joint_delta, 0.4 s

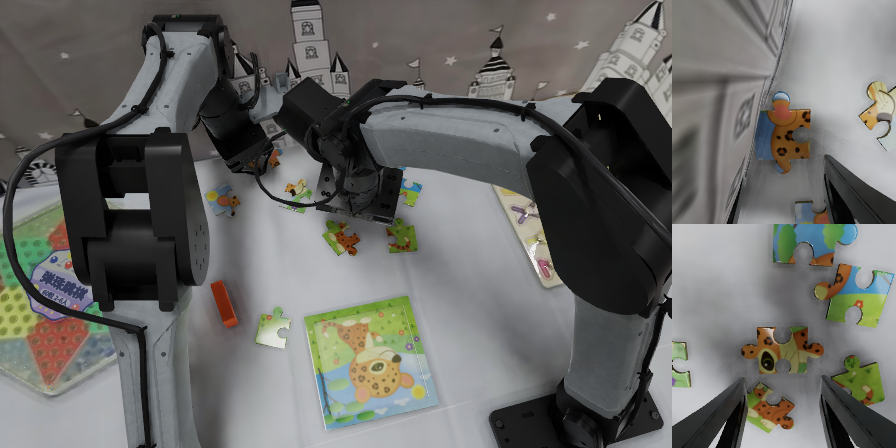R joints 32 113 78 -50 10 60, 336 -52 34, 17 -10 -98, -47 -88 1, 53. L joints -15 139 119 -66 10 60, 466 80 27, 3 -18 -98, -96 -26 2, 56. Camera 7 67 684, 43 -11 -90, -25 -97 0

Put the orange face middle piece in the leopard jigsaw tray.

R498518485531500503501 L496436435513463291501
